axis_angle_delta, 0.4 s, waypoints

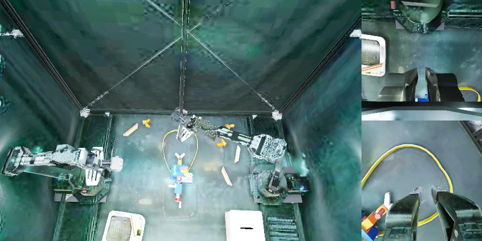R 254 -10 128, 25 31 -92, 80 -60 1, 9. L 3 337 276, 1 -8 -100, 100 2 1, 10. Camera -226 20 1231, 44 -2 -90, 1 -100 2

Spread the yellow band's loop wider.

right position: 2.7 0.4 -6.3; rotation: 0.12 -0.06 -0.99 8.7; gripper: 1.0
left position: 0.0 0.0 0.0; rotation: 1.00 -0.04 0.00 0.1; gripper: 1.0
